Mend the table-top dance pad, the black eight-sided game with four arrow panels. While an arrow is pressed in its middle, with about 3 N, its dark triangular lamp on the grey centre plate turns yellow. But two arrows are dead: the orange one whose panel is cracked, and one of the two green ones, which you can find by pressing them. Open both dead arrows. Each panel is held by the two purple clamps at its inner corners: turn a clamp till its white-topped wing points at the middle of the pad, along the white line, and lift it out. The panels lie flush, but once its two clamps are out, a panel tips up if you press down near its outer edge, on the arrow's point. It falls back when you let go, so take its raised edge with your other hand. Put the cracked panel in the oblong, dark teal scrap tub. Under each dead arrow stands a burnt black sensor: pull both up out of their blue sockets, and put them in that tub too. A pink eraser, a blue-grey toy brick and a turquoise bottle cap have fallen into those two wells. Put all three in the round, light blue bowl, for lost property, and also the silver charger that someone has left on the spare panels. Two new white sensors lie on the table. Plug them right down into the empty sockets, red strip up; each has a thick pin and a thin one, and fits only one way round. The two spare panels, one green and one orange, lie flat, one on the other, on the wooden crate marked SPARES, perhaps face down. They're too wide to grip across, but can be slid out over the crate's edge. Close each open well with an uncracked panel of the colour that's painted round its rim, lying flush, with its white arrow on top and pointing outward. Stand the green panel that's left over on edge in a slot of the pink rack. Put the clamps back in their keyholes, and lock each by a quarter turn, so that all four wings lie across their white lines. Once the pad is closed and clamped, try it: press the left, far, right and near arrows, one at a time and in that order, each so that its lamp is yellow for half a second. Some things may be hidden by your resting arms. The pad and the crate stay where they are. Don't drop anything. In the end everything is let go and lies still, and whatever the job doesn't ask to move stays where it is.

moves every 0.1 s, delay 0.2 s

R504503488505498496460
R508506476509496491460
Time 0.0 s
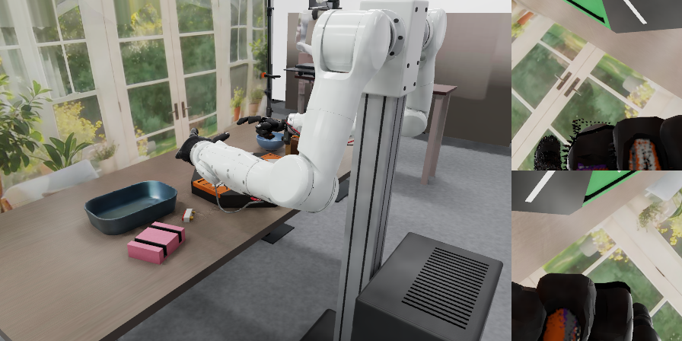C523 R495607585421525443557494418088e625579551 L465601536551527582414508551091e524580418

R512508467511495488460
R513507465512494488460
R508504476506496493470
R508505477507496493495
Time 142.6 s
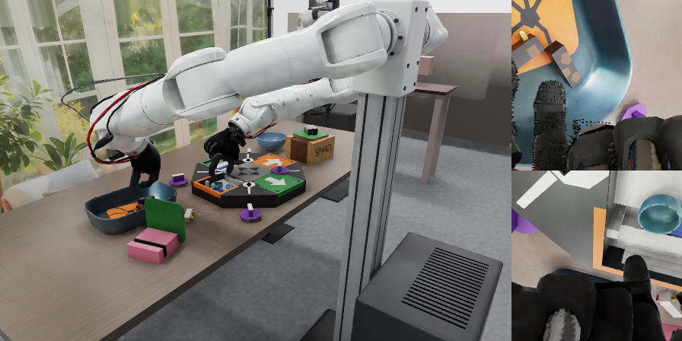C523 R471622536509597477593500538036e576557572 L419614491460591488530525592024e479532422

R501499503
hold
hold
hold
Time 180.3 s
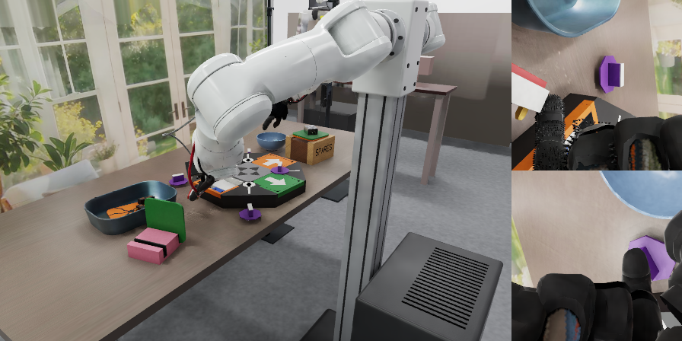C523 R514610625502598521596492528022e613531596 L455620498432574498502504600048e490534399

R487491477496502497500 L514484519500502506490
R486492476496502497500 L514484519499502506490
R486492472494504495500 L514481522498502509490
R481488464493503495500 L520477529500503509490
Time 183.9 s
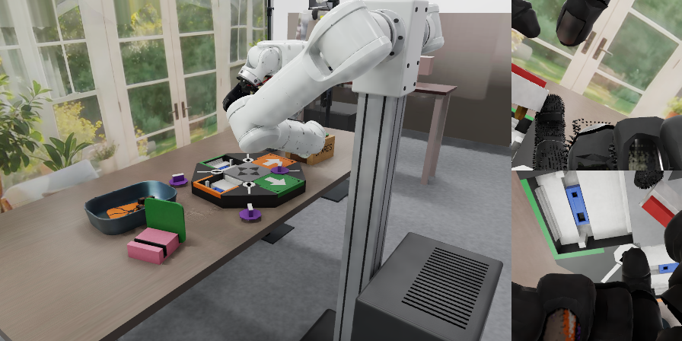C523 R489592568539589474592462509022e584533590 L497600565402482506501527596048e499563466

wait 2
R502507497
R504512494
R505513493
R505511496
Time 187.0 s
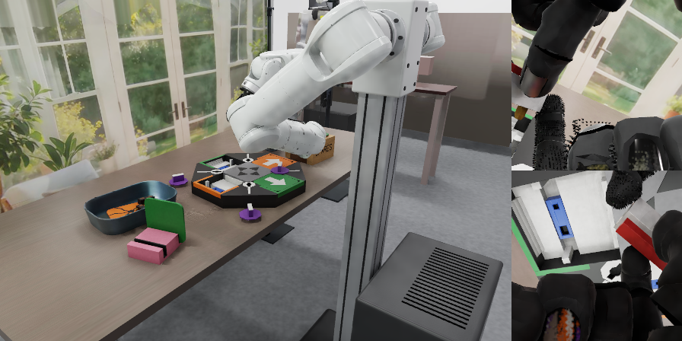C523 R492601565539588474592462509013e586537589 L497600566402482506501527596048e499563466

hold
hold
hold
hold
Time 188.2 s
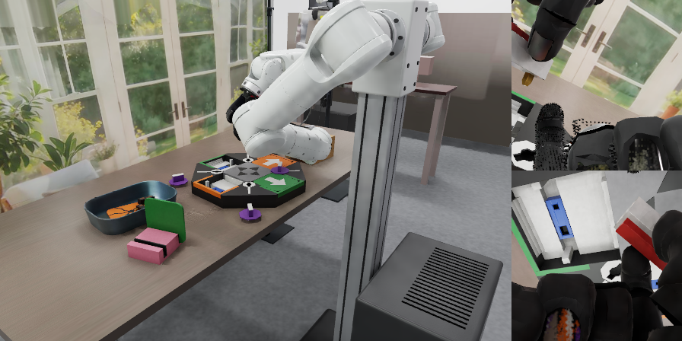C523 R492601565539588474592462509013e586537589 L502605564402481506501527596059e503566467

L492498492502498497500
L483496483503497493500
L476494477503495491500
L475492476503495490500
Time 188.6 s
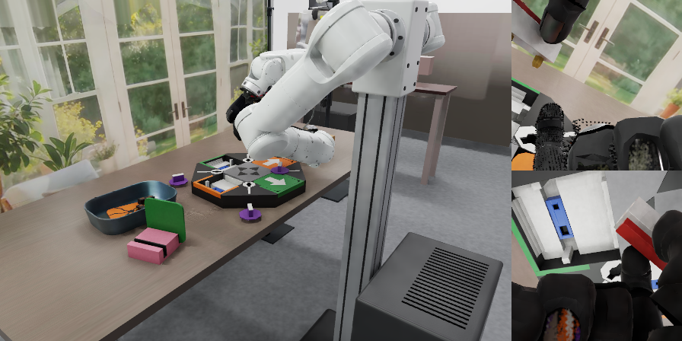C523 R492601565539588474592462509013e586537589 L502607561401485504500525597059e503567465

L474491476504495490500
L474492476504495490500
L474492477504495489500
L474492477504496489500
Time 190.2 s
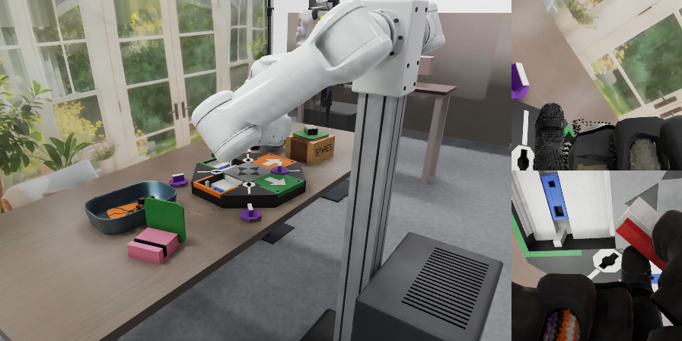C523 R490603561535592480593469518013e586538589 L467597527408535482485512598059e487552424

R497507490500494503491 L483492486503497494500
R498507490500494503491 L482492486503497495500
R496509489501491505491 L479494481503496491500
R495511485501490506491 L471490475504495492500
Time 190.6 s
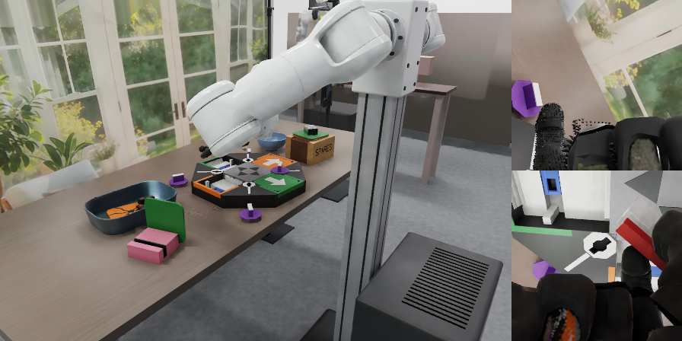C523 R488605557530594485593475528013e585539588 L459595519414546479481510598059e486546415

R497508490501494503491 L482492485503497495500
R498508490500493503491 L482493484502496495500
R495508488501491505491 L479493481503496491500
R496511485501490505491 L471490476504495491500
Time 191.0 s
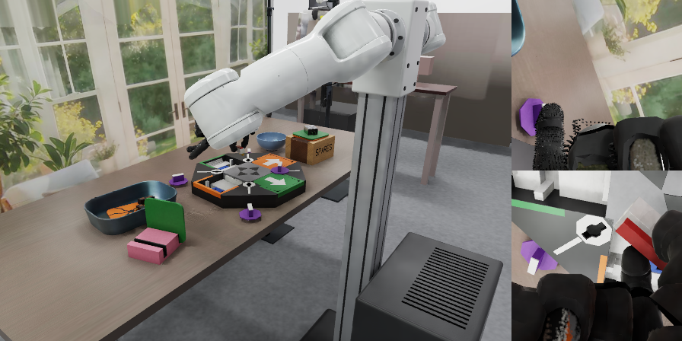C523 R486608553525596489590481539013e584541586 L451593511421557476477508597059e487539407

R494512482501487507491 L472490477504495492500
R493513482501487508491 L475492479503495494500
R496510486501492504491 L484494487502497497500
R497510487501492504491 L493497495
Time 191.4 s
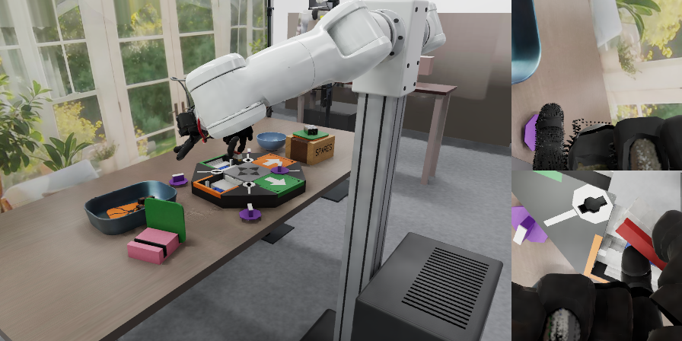C523 R483612548515599495584490553013e581542585 L442591502431568475472507596059e489533400

R495509487501490506491
R496510487501491505491
R497507491500495503491
R498506492500496502491
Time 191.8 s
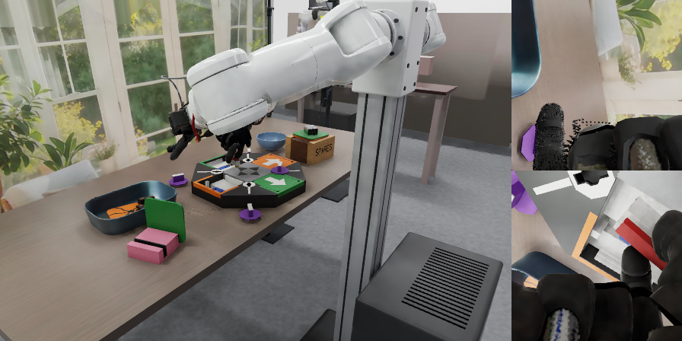C523 R481615543508600498577495563013e579544583 L439590500433569474470507595059e490531398

R498505494501495502491
R498505493501495502491
R497505493501495503491
R496504493500495503491
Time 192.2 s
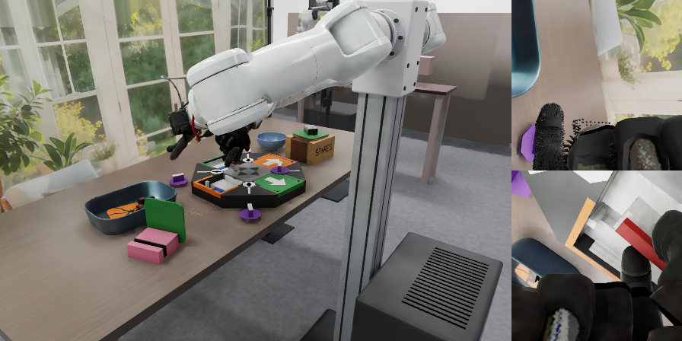C523 R480617540504600499573497568013e577544581 L439589500433569474470506595059e490531398

R497504494500495502491
R498503496501497502491
R499501498
hold
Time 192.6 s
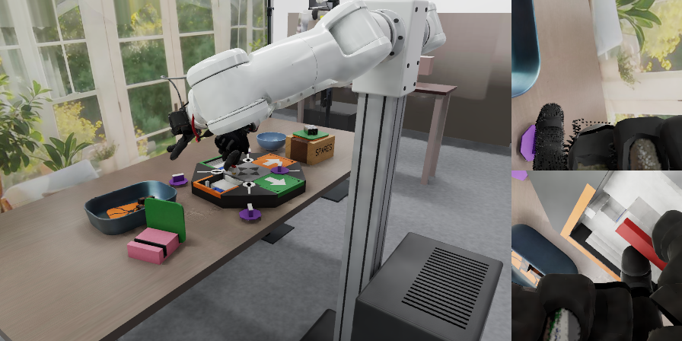C523 R479618538500600500569500573013e575545580 L439589500433569474470506595059e490531398

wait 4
R494504492
R488508485500500499491
R485511480
R486512478
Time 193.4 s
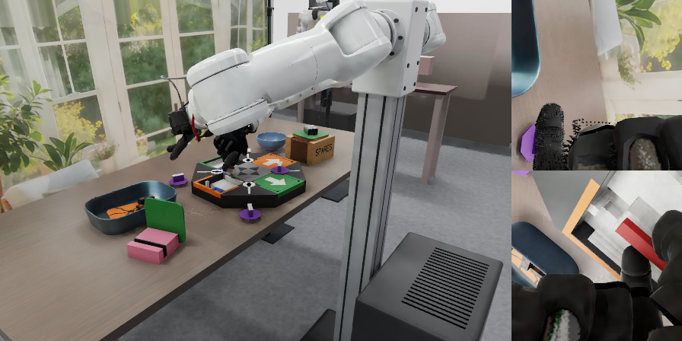C523 R477619536500600501568500573013e574545579 L439589500433569474470506595059e490531398

R492508486
R493509489499499499491
R492511490
R494510489
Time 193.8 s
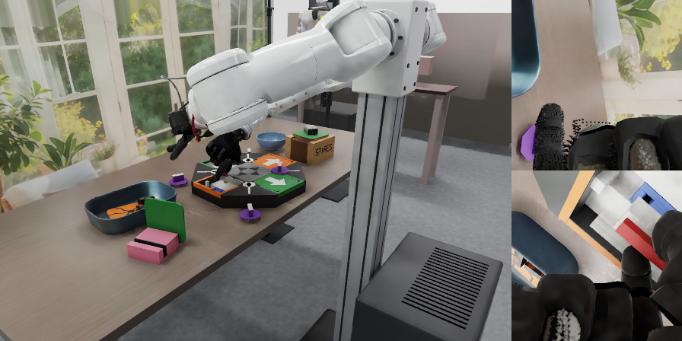C523 R472623530500600500568500573013e568547573 L439589500433569474470506595059e490531398

R498510494
R500511499
R501510500
R501506499
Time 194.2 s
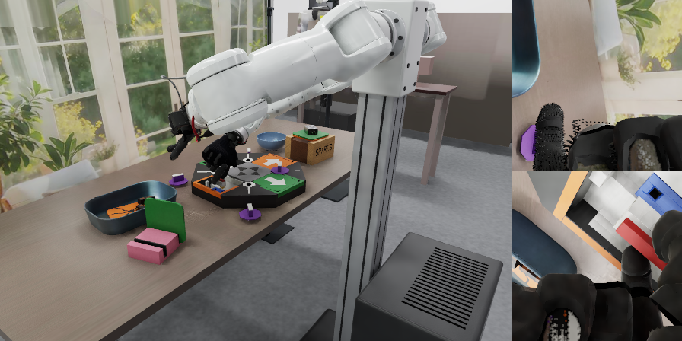C523 R470626527501600500568500574013e565548569 L439589500433569474470506595059e490531398

R500503499
R500504500
R500505500
R501507500
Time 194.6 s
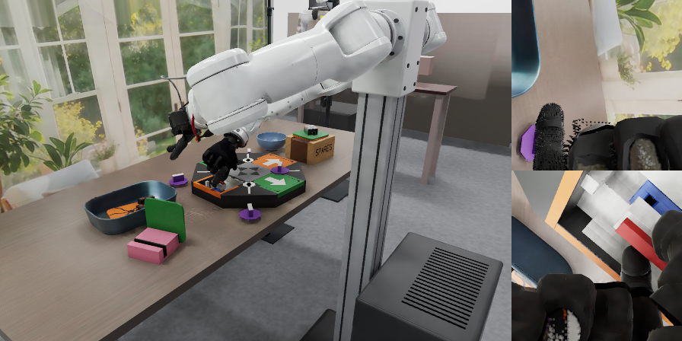C523 R470628527501600500568500574013e564549568 L439589500433569474470506595059e490531398

R501507499
R501507499
R501507499
R501505500
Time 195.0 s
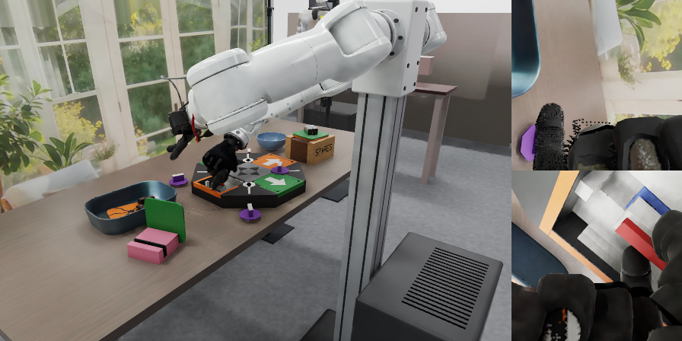C523 R470630527501600500568500574013e564550567 L439589500433569474470506595059e490531398

R501503500
R501502500
hold
hold
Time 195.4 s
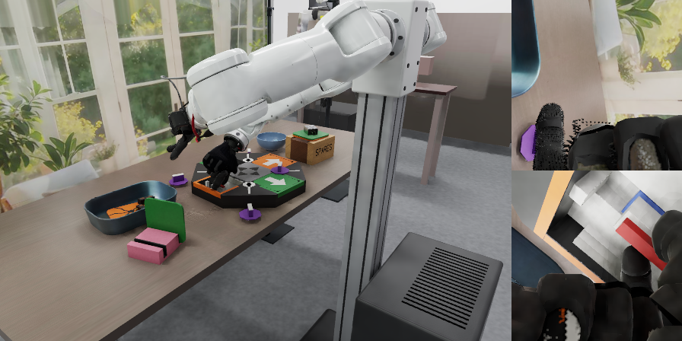C523 R470631527501600500568500574013e564550566 L439589500433569474470506595059e490531398

R500501500500500499515
R500501500500500499515
R500501499500500500509
hold
hold
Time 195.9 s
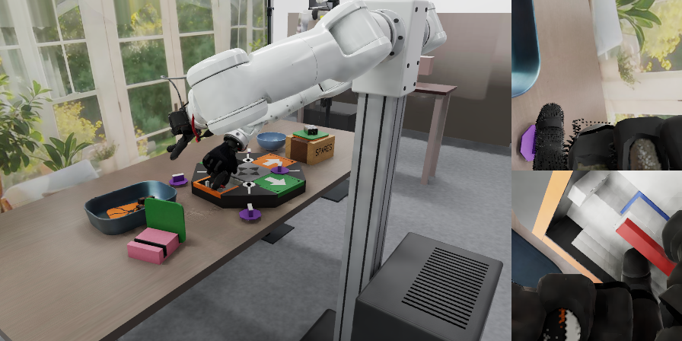C523 R470631527501600500568499574021e564550566 L439589500433569474470506595059e490531398

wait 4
R500488500
R500476500
R500464507501502500500
R503461512502505500500
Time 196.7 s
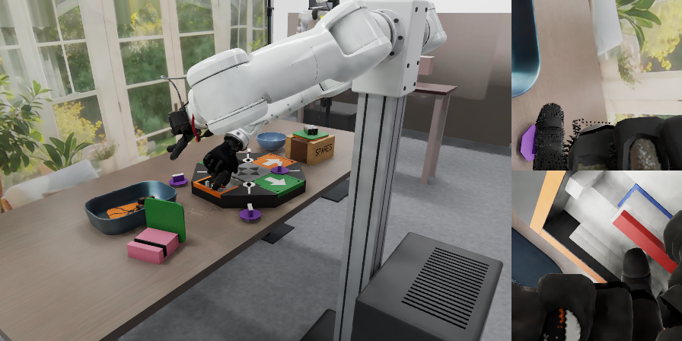C523 R471629526502600500567499574022e565549567 L439589500433569474470506595059e490531398

R511463525503511501500
R519467535504516500500
R520475538504516500500
R518480533504513500500
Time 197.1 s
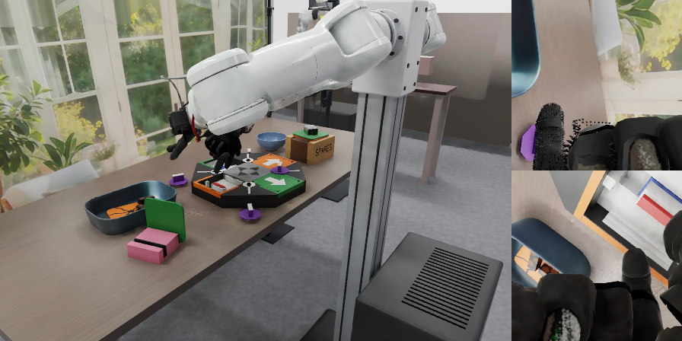C523 R474615532503600503576496565022e572546577 L439589500433569474470506595059e490531398

R518484529503512499500
R517487529503512500500
R518490531503512500500
R520493532503512499500
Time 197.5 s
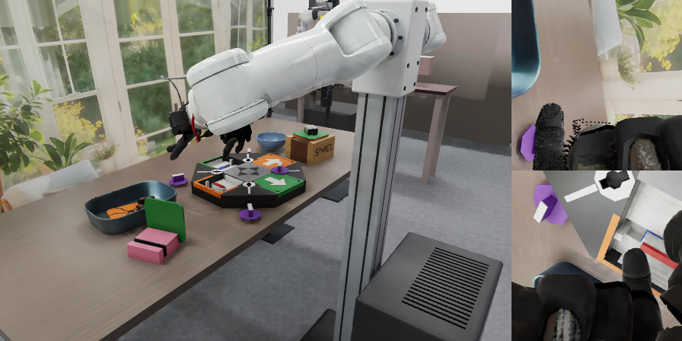C523 R481608545505600508587492548022e584543585 L439589500433569474470506595059e490531398

R512495521502507499500
R512497521502507500500e516502504
R515497527503510500500e521502504
R520498532503512499500
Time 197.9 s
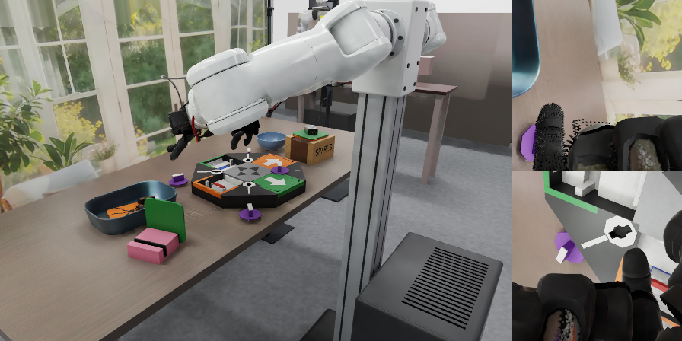C523 R487605556507599512593489536022e592542589 L439589500433569474470506595059e490531398

R513498521502508499500
R513499522502507500500
R516499528502509500500
R520500534503511499500
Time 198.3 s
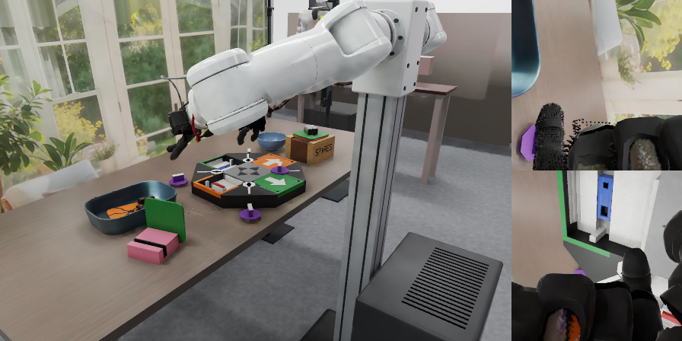C523 R493605566509599514597488523022e599542591 L439589500433569474470506595059e490531398

R513499523502508499500
R513500522502508499500
R516499527503510500500
R520500533503511499500
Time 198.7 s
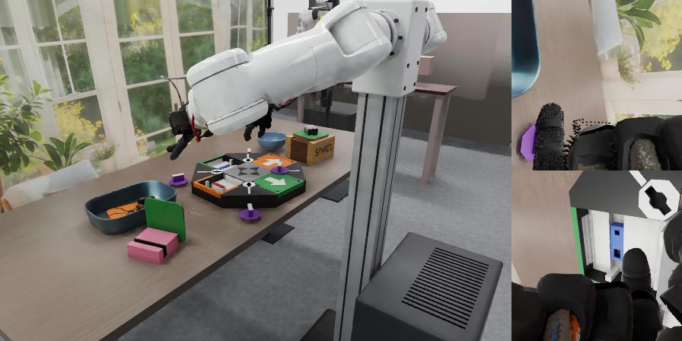C523 R499605576512598516599486510022e605540592 L439589500433569474470506595059e490531398

R514500523502507499500
R513499523502507500500
R516499527502510500500
R520500533503512499500
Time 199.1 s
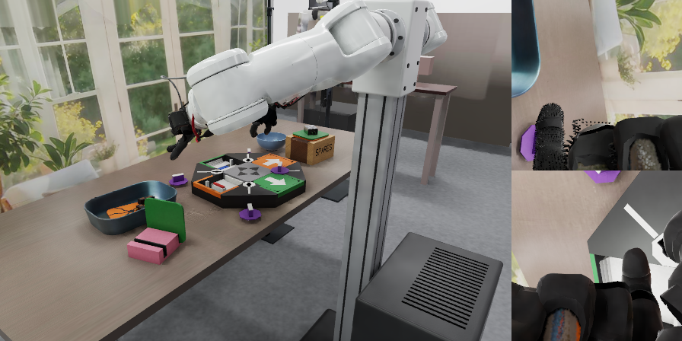C523 R505605586515597518599485497022e611539593 L439589500433569474470506595059e490531398

R514500522502507499500
R513500522502507499500
R516499528503510499500
R520499533503511499500e513501498
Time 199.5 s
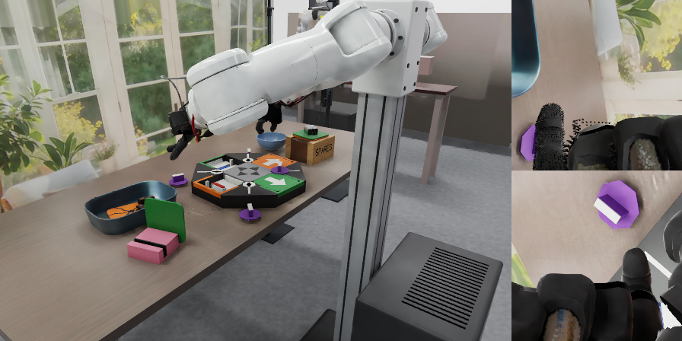C523 R511605597518596520598485484022e616537594 L439589500433569474470506595059e490531398

R514500524502508500500e510502498
R514501523502508500500
R517501529503510499500
R520500535504512499500
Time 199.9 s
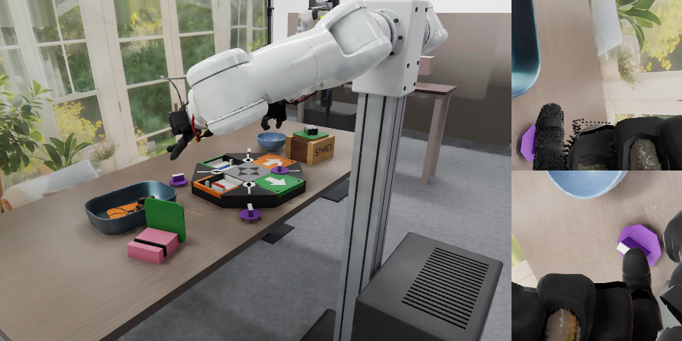C523 R517604607521596520595485472022e619537593 L439589500433569474470506595059e490531398

R514500524502508499500
R514500523502507499500
R517500529503510499500
R521500535503512499500
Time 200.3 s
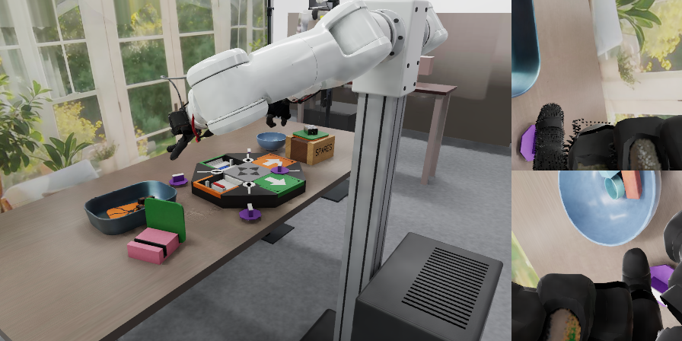C523 R522605617524595521590486459022e622536593 L439589500433569474470506595059e490531398

R514500524502508500500
R514502523502508500500
R517505528503510499500
R520505534504512498500
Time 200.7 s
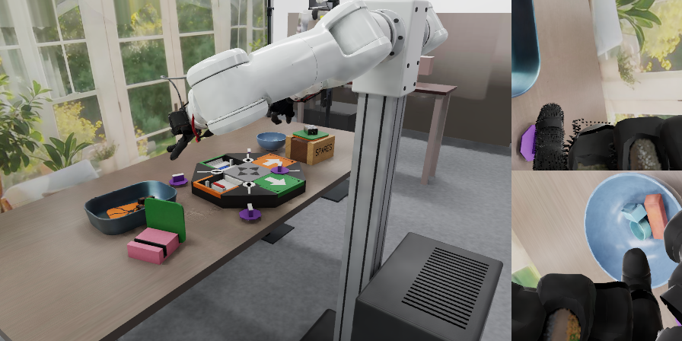C523 R528605627528594521584487448022e624535593 L439589500433569474470506595059e490531398

R513503523502508499500
R511507521502507500500
R514511526502509500500
R518514529503511499500
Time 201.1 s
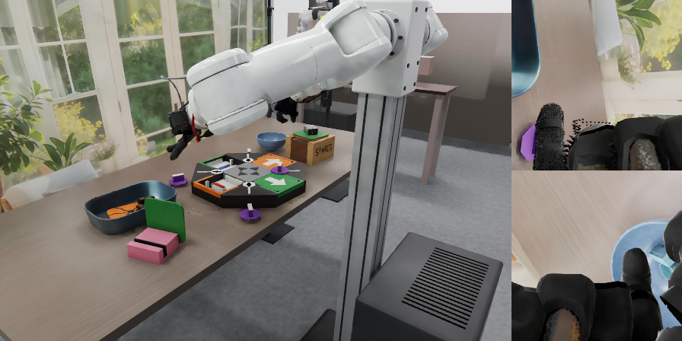C523 R535607638532593521576488437022e624536593 L439589500433569474470506595059e490531398

R511510519502507499500
R510513517501506499500
R511516519502507500500
R512517519502508499500
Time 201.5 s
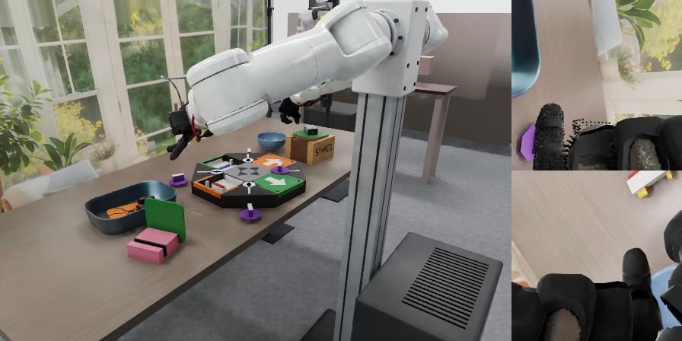C523 R540611648535592520568490428022e622538593 L439589500433569474470506595059e490531398

R509515514501506499500
R506510510501504500500e496509497
R505508508501503500500e497508497
R504508507500503500500
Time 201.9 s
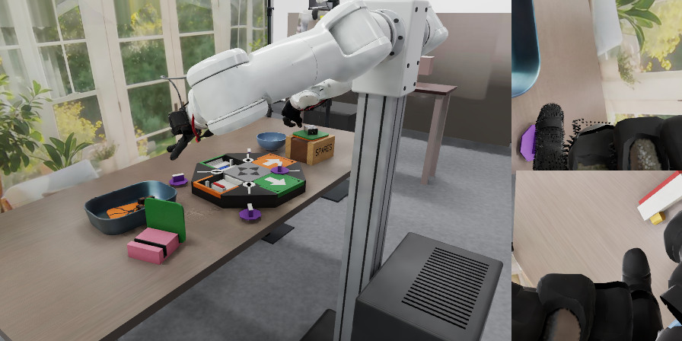C523 R544617655537591519561492421022e619540592 L439589500433569474470506595059e490531398

R504507507
R503505507500502500500
R503504506501503500500
R502504505
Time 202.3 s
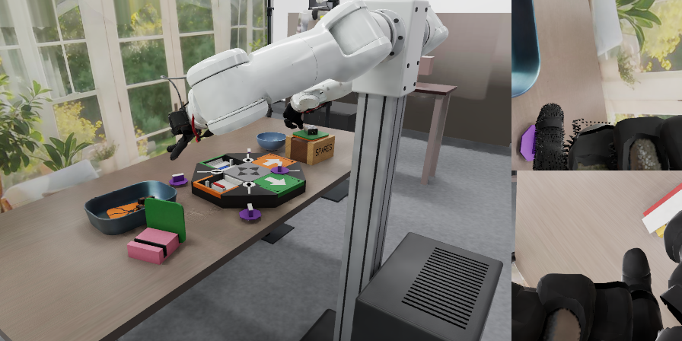C523 R546620657538591519559492419022e618543591 L439589500433569474470506595059e490531398

R502505505500502500500
R503504504
R500502502
hold
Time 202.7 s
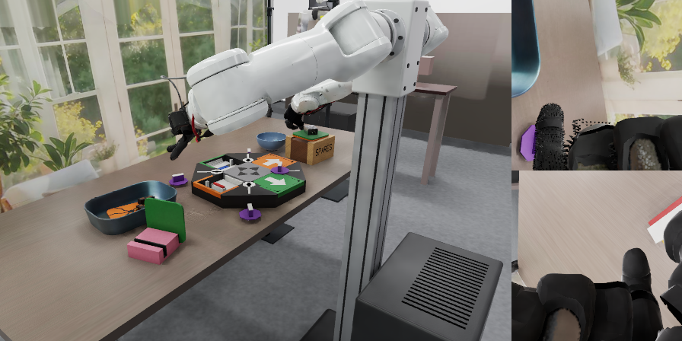C523 R547621659539590519556493418022e617543591 L439589500433569474470506595059e490531398

hold
hold
hold
R500500500500501500540
R500500500500501500540
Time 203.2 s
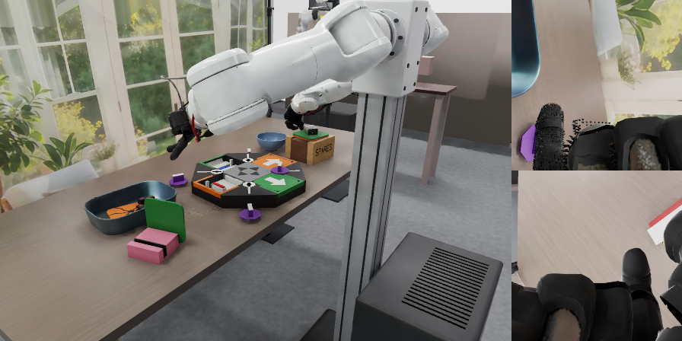C523 R547622660539590518556493417022e616544591 L439589500433569474470506595059e490531398

R500500500500500500519
R500499501500500500505
hold
hold
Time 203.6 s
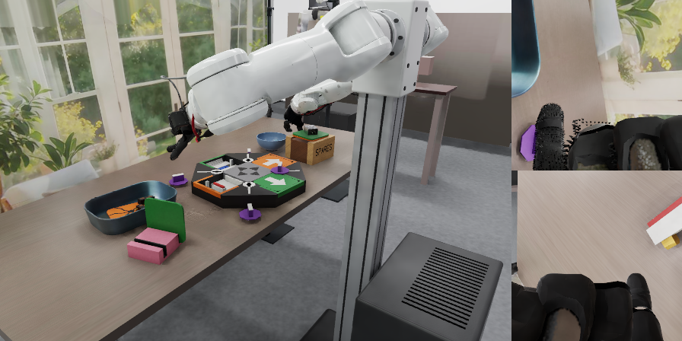C523 R547622660539590518556493417063e616544591 L439589500433569474470506595059e490531398

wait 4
R504508506
R508516511500502500500
R508515507
R505514503
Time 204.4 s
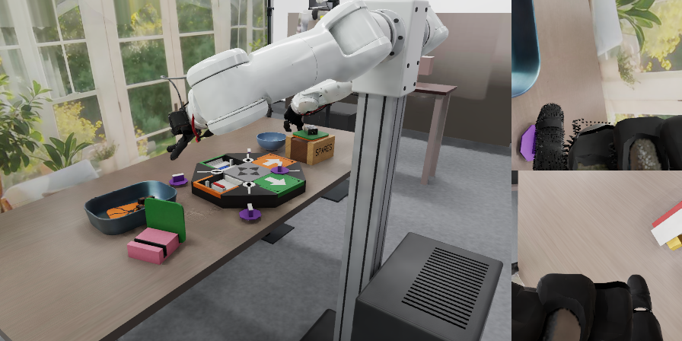C523 R548623662538591518555493417064e615544591 L439589500433569474470506595059e490531398

R503514503
R504514503
R503512501
R502509500500501500500
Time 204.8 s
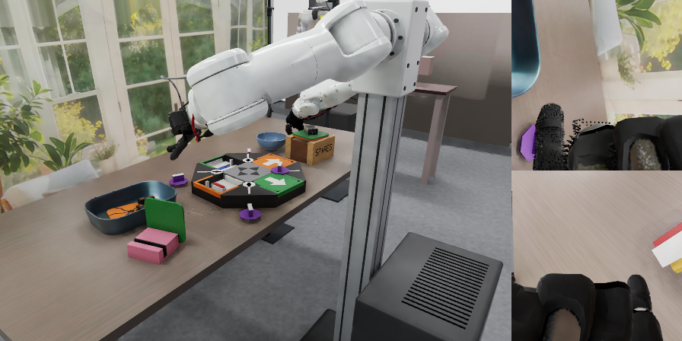C523 R550628665538591518554493416064e613546590 L439589500433569474470506595059e490531398

R501509499
R500509498
R500510498
R500510498
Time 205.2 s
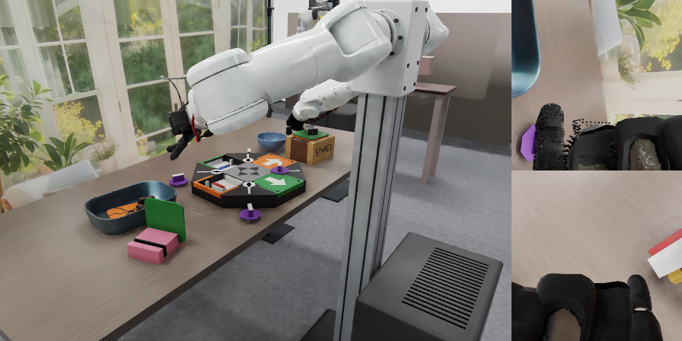C523 R550631665538591517553494416064e612548589 L439589500433569474470506595059e490531398

R501507498
R501504498
R500502499
R500502499
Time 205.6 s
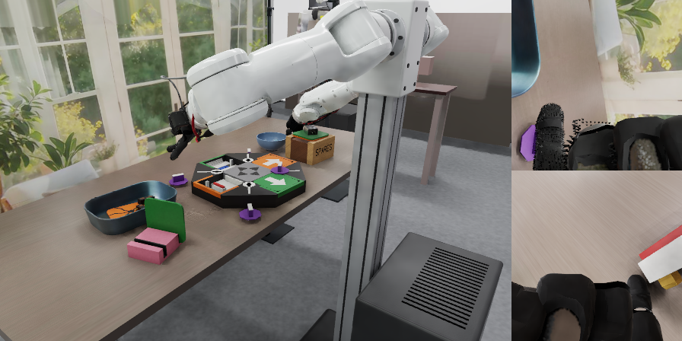C523 R550633665538591517553493416064e610549588 L439589500433569474470506595060e490531398

R500502499
R500502499
R500501498
R500501498
R500501499
R501502499
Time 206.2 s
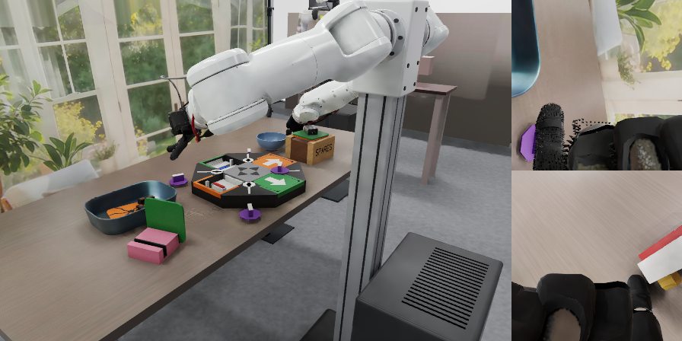C523 R550633665538591517553493416064e610549588 L439589500433569474470506595060e490531398

R501502499
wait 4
R500500500500500499460
R500500500500500499460
R500500500500500500460
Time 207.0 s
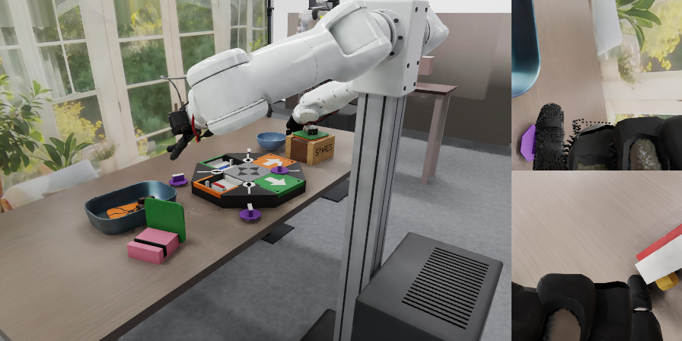C523 R550634665539591517553493416056e610549588 L439589500433569474470506595060e490531398

R499499500500500500460
R499499500500500500460
hold
hold
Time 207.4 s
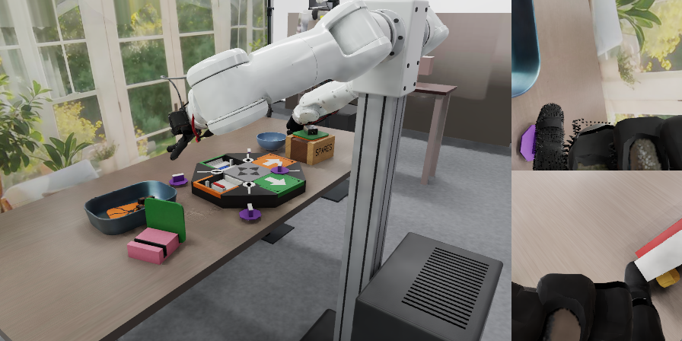C523 R551634665539590517553493416047e610549588 L439589500433569474470506595060e490532399

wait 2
R499486499 L508501512499496495465
R498473498501499500490 L517501523499492491465
R495466494504495501490 L520497531501493491489
R493466488506492501490 L518498528501493492500
R493469483506492500490 L516499526500492492500
